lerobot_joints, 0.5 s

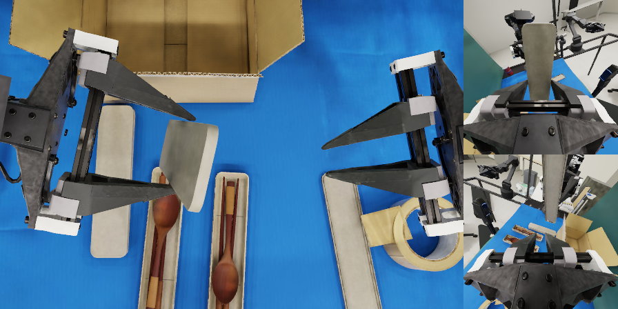R joints 9 -31 44 -2 6 -15, -55 -91 302, -14 94 -33, 94 23 27, 17. L joints -8 -25 35 1 7 14, -58 54 336, -13 -95 -29, -95 21 -25, 55. Camera -135 12 681, 21 -2 -98, 1 -100 2
{"right_j1.pos": 9.1, "right_j2.pos": -30.6, "right_j3.pos": 43.7, "right_j4.pos": -1.6, "right_j5.pos": 6.3, "right_j6.pos": -14.6, "right_grip.pos": 28, "left_j1.pos": -8.1, "left_j2.pos": -24.7, "left_j3.pos": 34.8, "left_j4.pos": 1.2, "left_j5.pos": 6.6, "left_j6.pos": 13.6, "left_grip.pos": 91}

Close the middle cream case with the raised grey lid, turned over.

{"right_j1.pos": 15.9, "right_j2.pos": -29.7, "right_j3.pos": 39.8, "right_j4.pos": -1.0, "right_j5.pos": 25.1, "right_j6.pos": -30.0, "right_grip.pos": 29, "left_j1.pos": -13.3, "left_j2.pos": -23.7, "left_j3.pos": 29.6, "left_j4.pos": -0.3, "left_j5.pos": 27.9, "left_j6.pos": 27.6, "left_grip.pos": 70}
